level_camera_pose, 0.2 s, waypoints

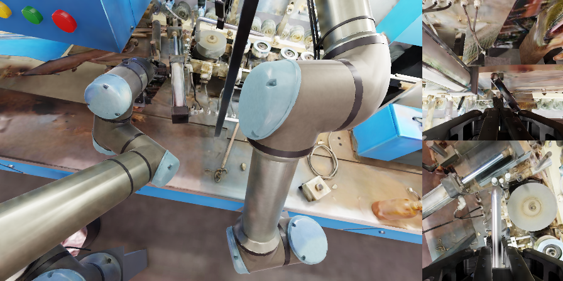R 74 379 627, -6 99 -12, 39 14 91, 15. L -148 445 503, 6 46 89, -100 0 7, 0. Camera 768, 9 89 45, 99 -10 0
R518595407494599488539514591015 L463611376506546589400500507000

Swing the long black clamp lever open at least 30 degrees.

R518595407494599488539514591000 L460611376506545589400500506000
